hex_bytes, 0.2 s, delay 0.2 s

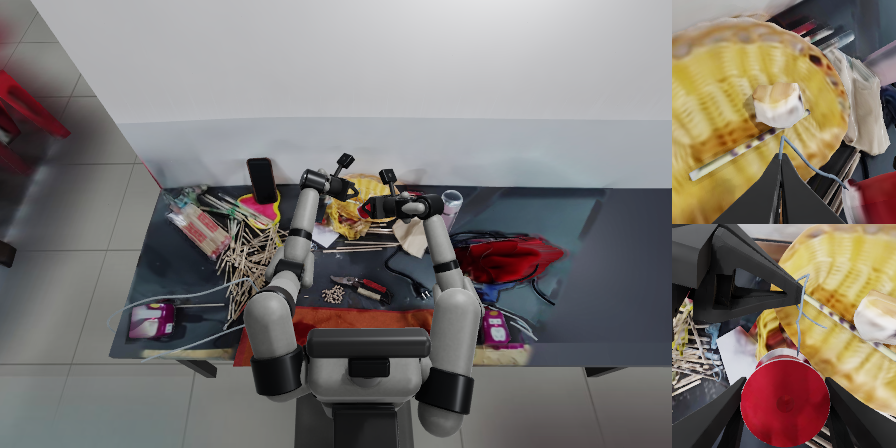R 87 1071 676, -57 69 45, 82 42 39, 48. L 42 1103 746, 71 68 19, 61 -45 -66, 0. Camera 1221, -2 87 50, 100 2 0

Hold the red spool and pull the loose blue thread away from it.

82580E81E8008057FC9718277E17CA800800800FFF
